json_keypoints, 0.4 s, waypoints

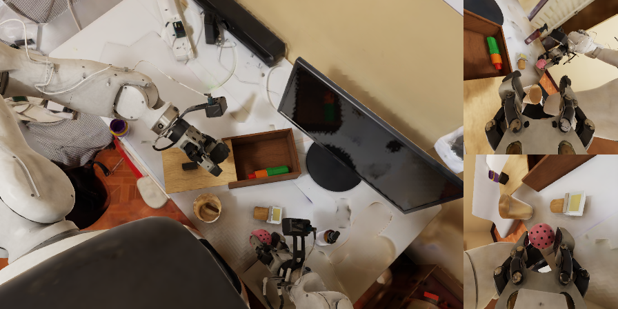R 288 -14 91, 2 78 -63, 64 -49 -59, 52. L 308 183 204, 28 -91 -31, -48 -41 78, 71. Camera 200 -2 1041, 17 22 -96, 79 -61 0
{"right": {"points": [286.3, -107.3, 166.7, 265.2, 3.9, 112.9, 311.4, -31.7, 69.9]}, "left": {"points": [275.3, 291.9, 241.6, 286.6, 164.1, 239.6, 330.1, 201.4, 168.9]}}

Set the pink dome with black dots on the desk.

{"right": {"points": [265.7, -129.5, 155.1, 264.9, -42.5, 70.9, 292.9, -55.1, 63.5]}, "left": {"points": [275.5, 291.6, 241.9, 286.8, 163.8, 239.8, 330.3, 201.3, 169.1]}}
